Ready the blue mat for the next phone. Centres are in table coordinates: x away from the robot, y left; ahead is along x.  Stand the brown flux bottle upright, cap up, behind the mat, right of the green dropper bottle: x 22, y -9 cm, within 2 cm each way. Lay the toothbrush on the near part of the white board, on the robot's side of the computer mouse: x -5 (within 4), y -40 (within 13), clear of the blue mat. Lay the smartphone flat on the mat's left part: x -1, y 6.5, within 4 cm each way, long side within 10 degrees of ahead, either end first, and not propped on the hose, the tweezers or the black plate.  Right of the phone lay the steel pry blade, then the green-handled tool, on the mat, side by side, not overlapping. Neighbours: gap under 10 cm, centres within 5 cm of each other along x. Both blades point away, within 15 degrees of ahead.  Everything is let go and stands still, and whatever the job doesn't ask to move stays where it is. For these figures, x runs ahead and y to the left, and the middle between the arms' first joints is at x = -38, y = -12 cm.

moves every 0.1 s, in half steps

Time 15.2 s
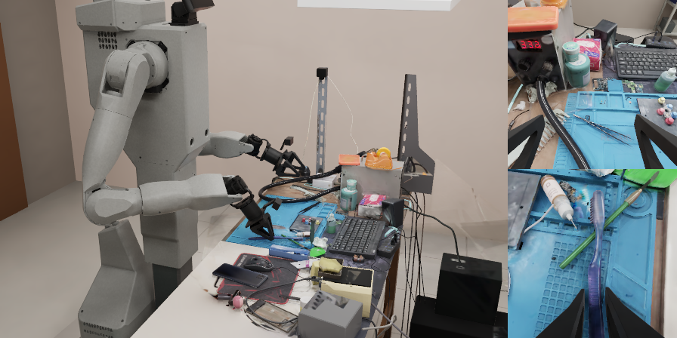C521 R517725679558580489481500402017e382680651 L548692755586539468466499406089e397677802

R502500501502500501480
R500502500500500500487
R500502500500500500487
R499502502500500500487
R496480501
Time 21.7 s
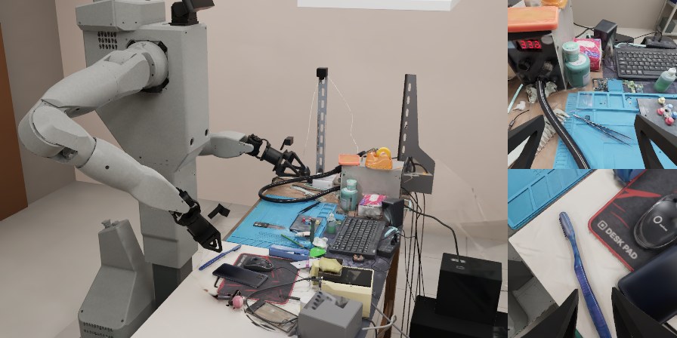C521 R472713639549584525545501411033e368604586 L548692755586539468466499406089e397677802

R498492491499538502500
R499492496501536502500
R500494494503538503500
R502492492502538501500
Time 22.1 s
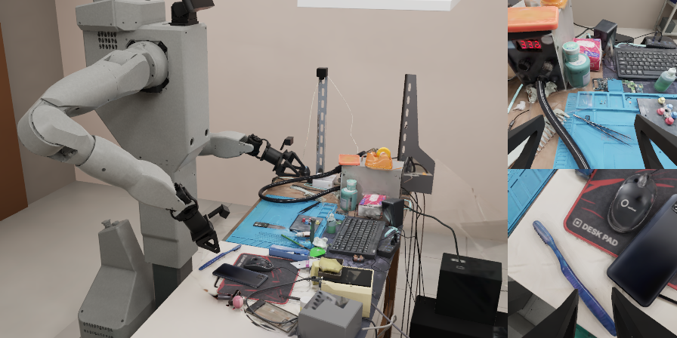C521 R472712636552585510517501402033e367603587 L548692755586539468466499406089e397677802

R504492495502536501500
R501494496504536501500
R503494497502538501500
R503494497502538501500
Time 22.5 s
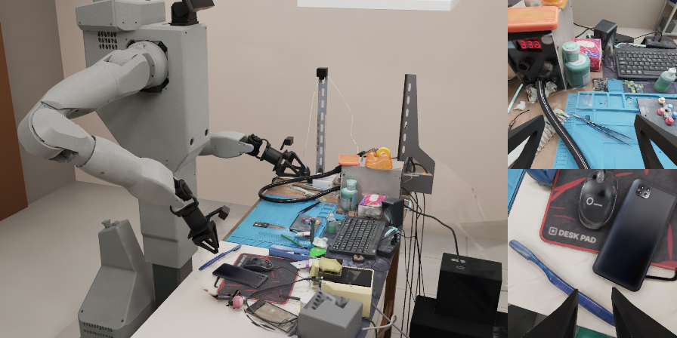C521 R472711633552585496489502401033e367606587 L548692755586539468466499406089e397677802

R504492501504538501500
R502492499502538501500
R505494497502538499500
R504496499504538499500
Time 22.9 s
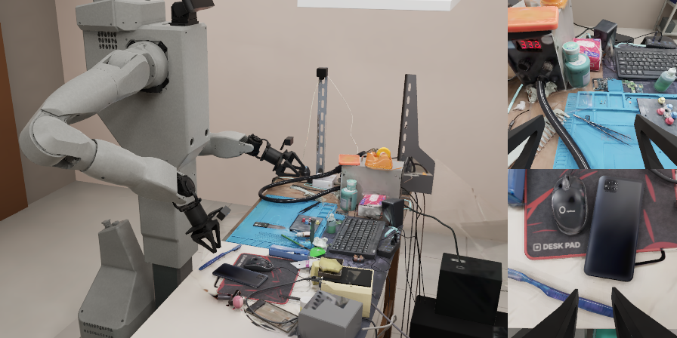C521 R472710632548586482461502408033e366612589 L548692755586539468466499406089e397677802

R502496499504538501500e492548519
R504494499502538501500e491552522
R496500505504540501500
R494502507502526499510
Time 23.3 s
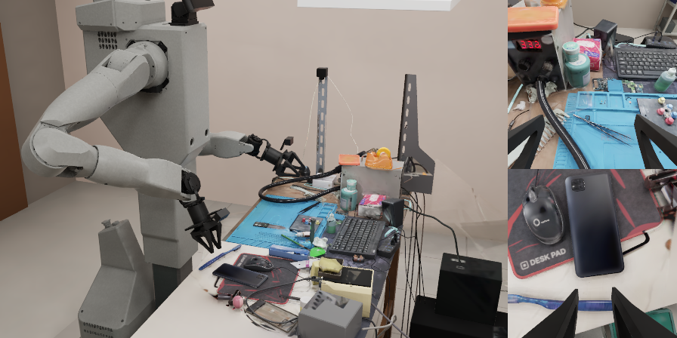C521 R471710631540587472438503422035e366619592 L548692755586539468466499406089e397677802

R513486491497514491511
R523474471487496481529
R523472465480480475524
R507488477482474478535
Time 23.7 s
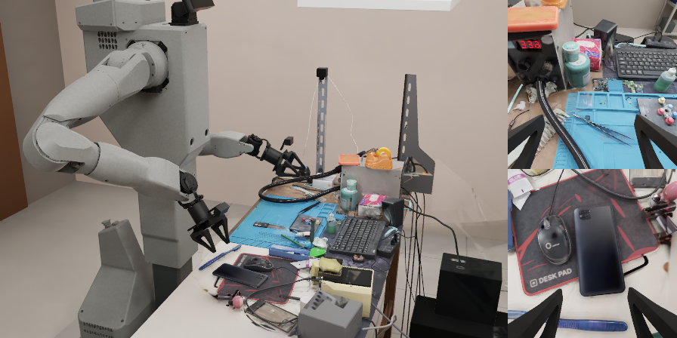C521 R475706627555577468444505418071e368614590 L548692755586539468466499406089e397677802

R492506485484474483525
R499512489490486491512
R502516486
R507514492
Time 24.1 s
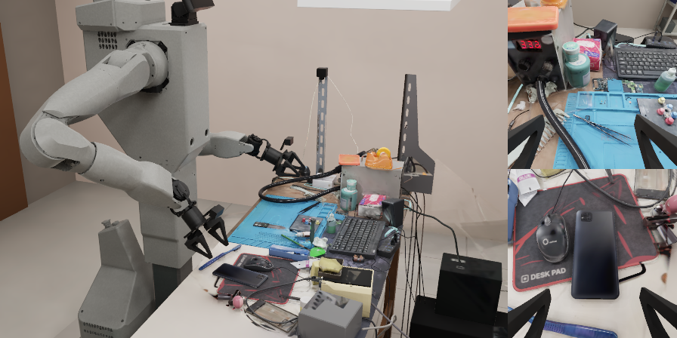C521 R474708626561572468451503413089e366612589 L548692755586539468466499406089e397677802

R509512497
R509512497
R510512495
R509508497
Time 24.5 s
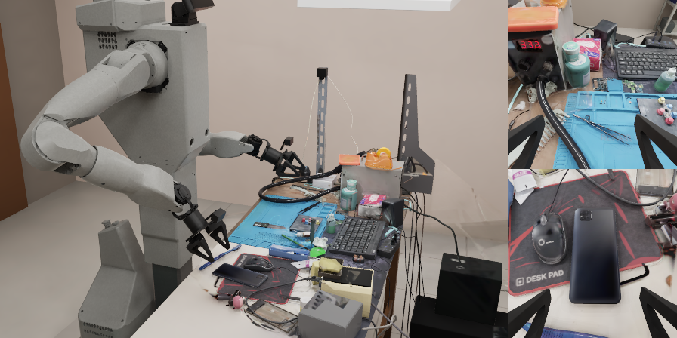C521 R475711625561572468451503413089e366614590 L548692755586539468466499406089e397677802

R507502498
R504498501
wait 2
R517516493503498503500
R527532487505498506500
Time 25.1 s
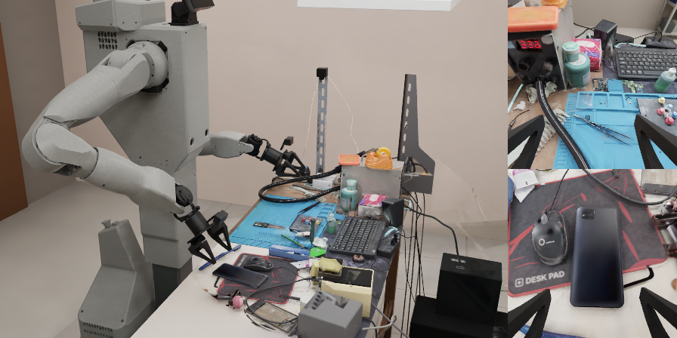C521 R477713624561574470452504412089e367616590 L548692755586539468466499406089e397677802

R525524485
R521520492501500502500
R518522495503500505500
R519522493503500505500
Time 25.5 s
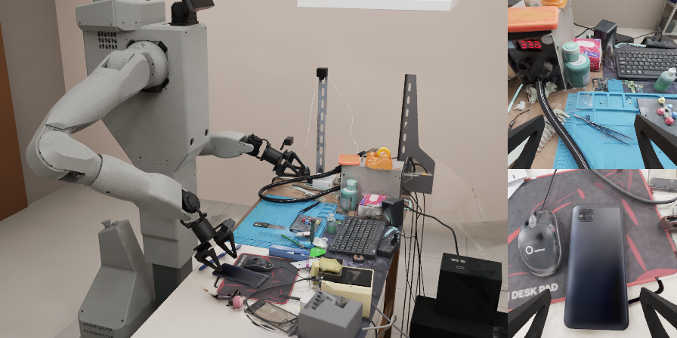C521 R481718622558576471452503412089e368621592 L548692755586539468466499406089e397677802

R517518491
R510510495
R507510498
R507510498
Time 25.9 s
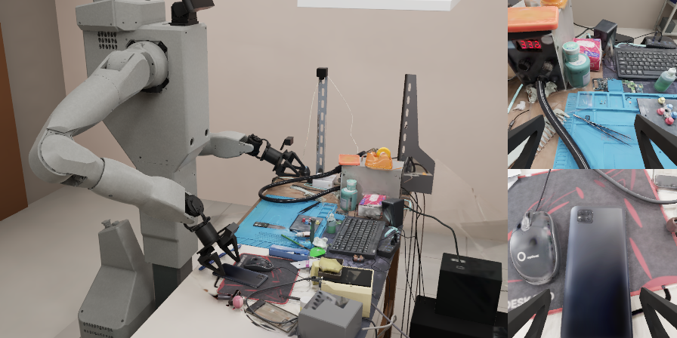C521 R483720621558576471452503412089e369624593 L548692755586539468466499406089e397677802

R507514496
R505508497
R505508497
R505510497
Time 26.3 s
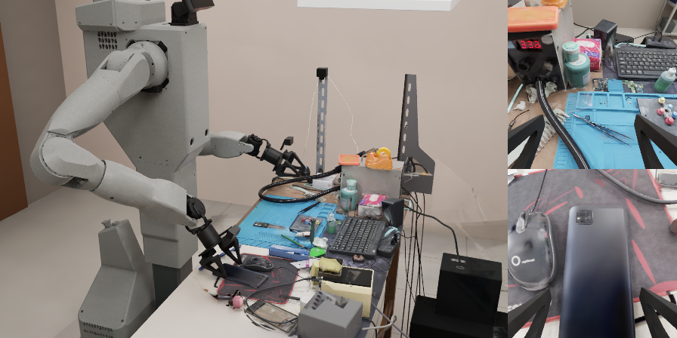C521 R485722620558576471452503412089e370626593 L548692755586539468466499406089e397677802

R504508499
hold
R500502500502500501460
R500502500502500501460
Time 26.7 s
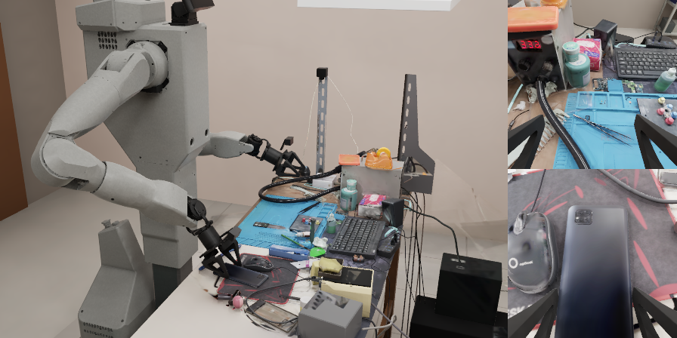C521 R485722620558576472452504412074e370626594 L548692755586539468466499406089e397677802

R498502499500500500460
R498502499500500500460
R501500498500500500460
R501500498500500500460
R496480501 L502496515501500504493
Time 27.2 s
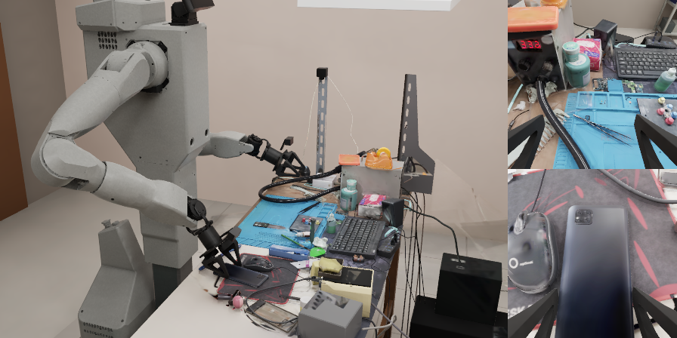C521 R485722620558576472452504412074e370626593 L548692755586540468466499406088e397677803

R491460503 L502492528504502507493
R488448505 L504490537506502508489
R496440505 L504488535504504507493
R502442520501498498490 L503490532503504509489
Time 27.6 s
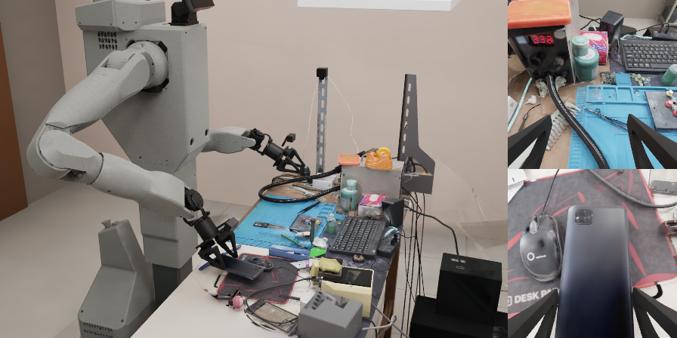C521 R482714622557578472452504412074e369620591 L548691762583546469465499406073e398677807

R504444535502494499490 L502490534505502510492
R512462556505488497490 L504488528504502507488
R522478567507484496490 L506490523503502505493
R526488573508484494490 L504492520503502505500
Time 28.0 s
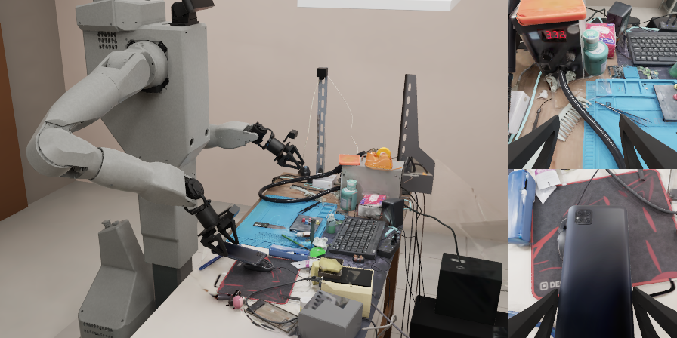C521 R484709632559578479459507409074e370619591 L549690768580552469464500407059e401677811

R520490552506490495490 L503494511e511498526
R520492552505492497490 L503492511501502502493e510496528
R521492561505488497490 L503492518503502505493
R530488576508486494490 L501492523503502505500
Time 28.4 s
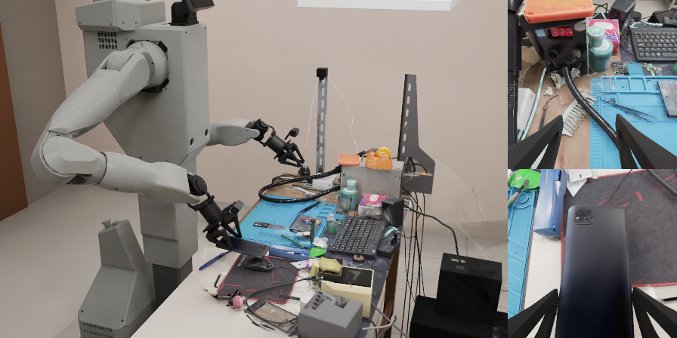C521 R487709642560579487467510406074e371626593 L549689772578555470464500407052e403677815

R523490557508490494490e498540520 L502494513
R520492552506490495490e498540522 L501494511501502502492
R520496560505488497490 L501494517502502507492
R519498577509486498490 L502492521502502507500e518494539
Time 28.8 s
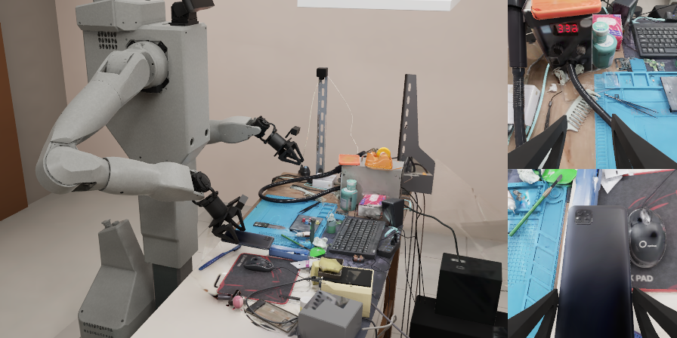C521 R490709654562579496475515404074e372634597 L549689775575558469463499407044e404677818

R521490554507490496490 L506492516e514492536
R523486549506492493490 L503496505
R525488556504488495490
R528492575507486496490
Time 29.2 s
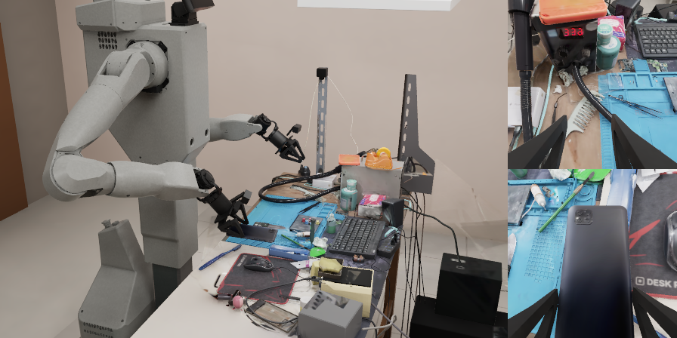C521 R494709665563578504482519403074e374640601 L550687776575558469462501408044e406676822

R521490556507490496490e506542529
R521490548506492495490e504540528 Le504494520
R521494556506490495490 Le505492525
R523496576509486497490
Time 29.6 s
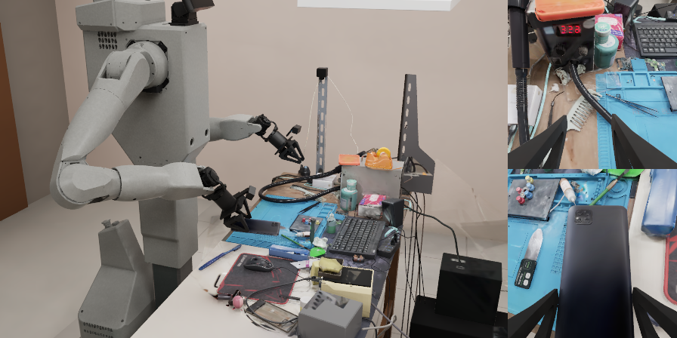C521 R496709676562577512490523403074e376648606 L550688776575559469462500408044e407675824

R521490556507490496490
R524488547506490495490
R526492554506488495490 Le506492523
R529492571508486494490e521546540 Le507490527
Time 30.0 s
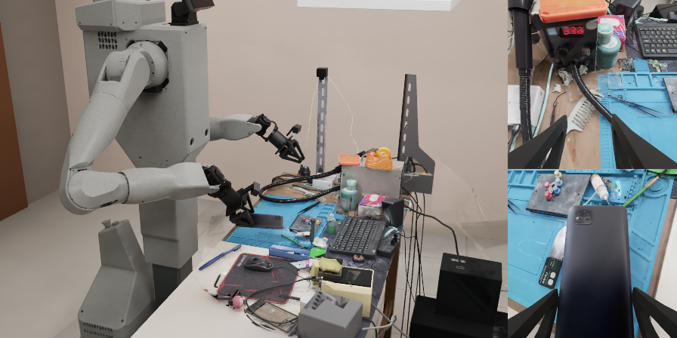C521 R500709686562576521499527404074e380654610 L550688776575559469462500407044e407675825

R519490554507490496490e511536533
R517494555507492496490
R518502558503490497490
R526500573506486495490 Le505490525
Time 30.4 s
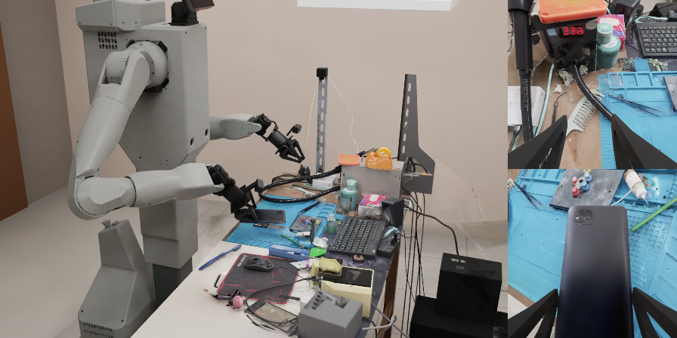C521 R503711698561574528506531405074e384661617 L550688776575559470462500407044e408674828

R522492552506490495490 Le508488529
R524494547495498494490
R526504552483502495490
R529506578483500495490e532564587
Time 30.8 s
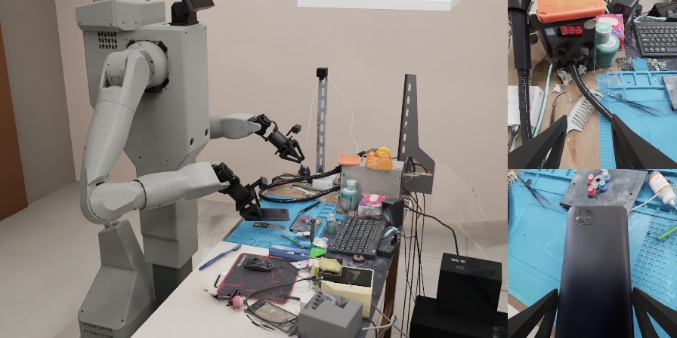C521 R506713707561576523509523403074e389668625 L550688776575559469462500408044e409673831

R518496566495498496490e515546567 Le509490526
R519500556493500496490 Le510488530
R518516551482500497490
R526518560480500496490
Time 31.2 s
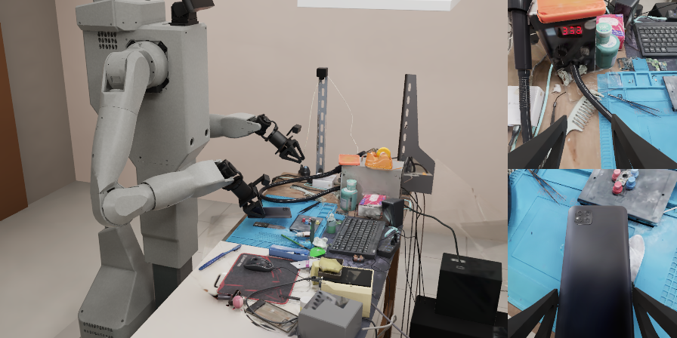C521 R509717717561577516509512401074e393676637 L550688776575559469462500408044e410671834

R519504556493500496490e510534572
R520498544495500494490e499528566 Le510488528
R516510532491502495490 Le512484535
R509518534490500499490
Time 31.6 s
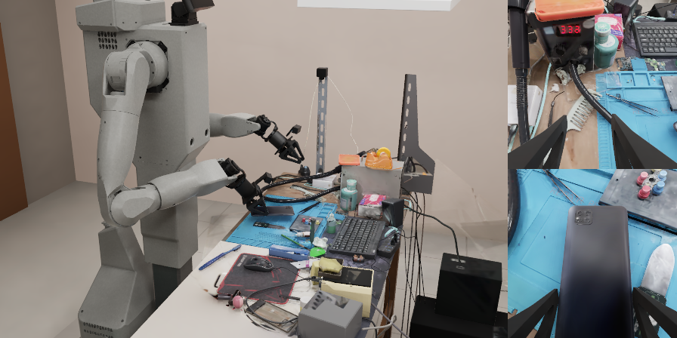C521 R511720726562577511510506401074e395681649 L550688776575559469462500408044e411670837

R509510532492500498490
R513496520e493514546
R512498508e484512539 Le510486528
R503506503 Le515484534
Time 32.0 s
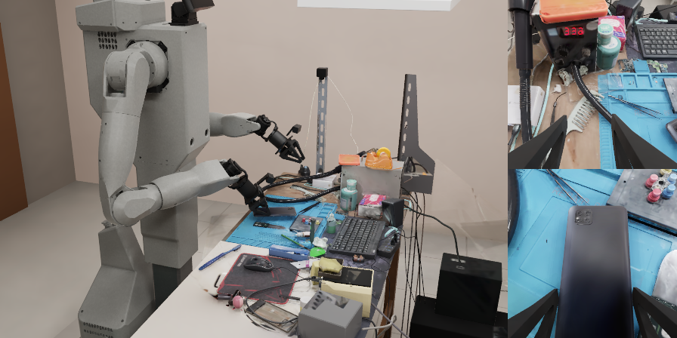C521 R513722728564577508510503401074e395683655 L550688776575559469462499407044e411669839

R493514510
R501510504
R506500500e488504519
R507500498e485506523 Le512486529
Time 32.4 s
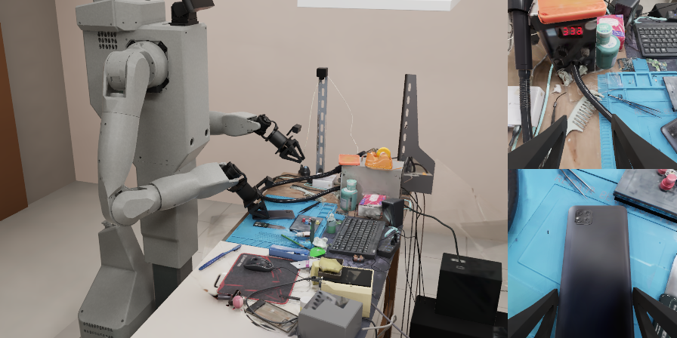C521 R513725728563577509510503401074e394683656 L550688776575558469462500407044e413668842

R501504502 Le515482534
R495506509
R498500506
R501496504500500500517
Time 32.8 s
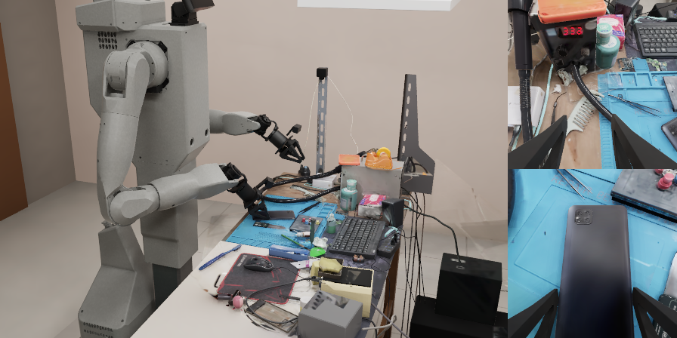C521 R513725729564577509510503401074e392684658 L550688776575559469462500408044e414666845

R501496504500500500517
R501498504500500500515
hold
hold
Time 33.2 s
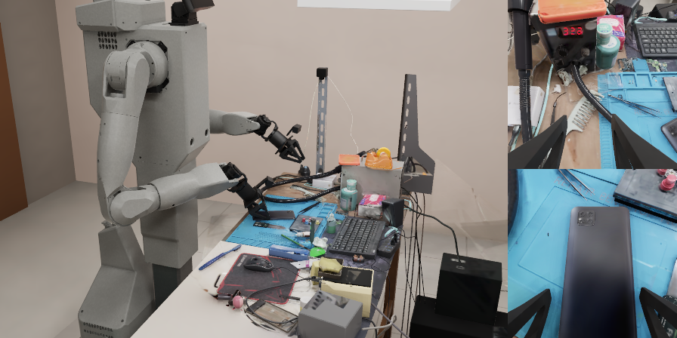C521 R513725729564576509510504401089e393684658 L550688776575559469462500407044e414666845

hold
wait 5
R482494499507488504500
R465490498516476511500
R460490494515472513500
